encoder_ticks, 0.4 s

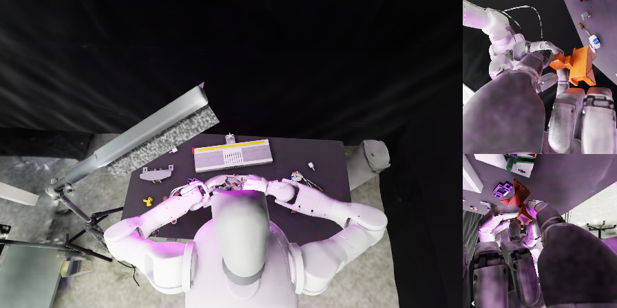R joints 72 -59 -3 119 -132 -10 7, 326 0 168, 22 46 -86, -40 -76 -51, 27, tips -44 -77 198, -43 -113 198, -26 -79 97, -5 -80 91, 14 -85 82. L joints 38 -56 24 110 -68 -3 7, 322 4 165, -33 -90 -29, 93 -27 -23, 15, tips -39 90 190, -40 115 191, -22 83 95, -3 85 90, 15 90 78. Camera 7 29 1301, 40 1 -91, 1 -100 -1
2869,1382,2014,3407,542,1929,2131,27,-44,-77,198,-43,-113,198,-26,-79,97,-5,-80,91,14,-85,82,2482,1416,2316,3298,1275,2018,2123,15,-39,90,190,-40,115,191,-22,83,95,-3,85,90,15,90,78

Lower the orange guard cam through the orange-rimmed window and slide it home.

2866,1390,2012,3400,538,1927,2127,0,-40,-86,194,-40,-103,194,-26,-79,97,-5,-80,91,14,-85,82,2482,1415,2316,3298,1275,2018,2123,0,-39,90,190,-40,115,191,-22,83,95,-3,85,90,15,90,78
